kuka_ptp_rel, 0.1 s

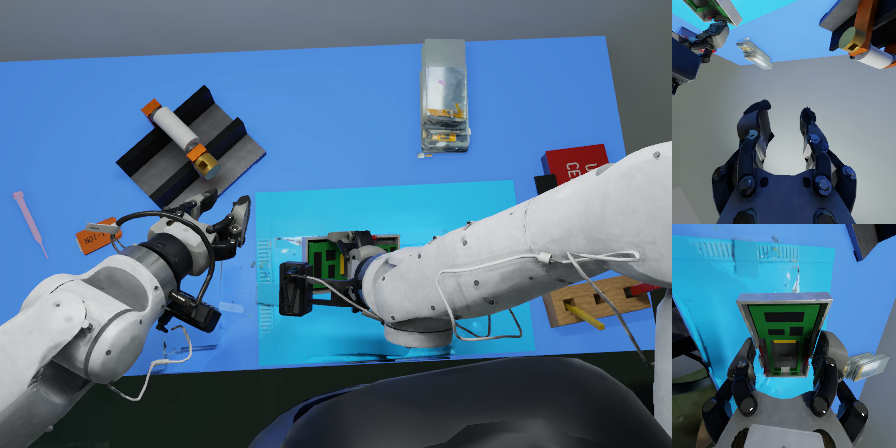R joints -146 86 122 -116 10 25 14, 363 -16 89, 38 29 -88, 92 -18 34, 82. L joints 19 -21 -12 -127 -175 -18 26, 433 118 245, 58 -55 -60, 60 79 -15, 37. Camera 191 26 1005, 25 -5 -97, -19 -98 0

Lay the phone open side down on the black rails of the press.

R: PTP_REL {A1 0.20, A2 -0.47, A3 -0.96, A4 -0.96, A5 -2.30, A6 2.69, A7 -2.65}
R: GRIP(40.9)
L: GRIP(35.7)
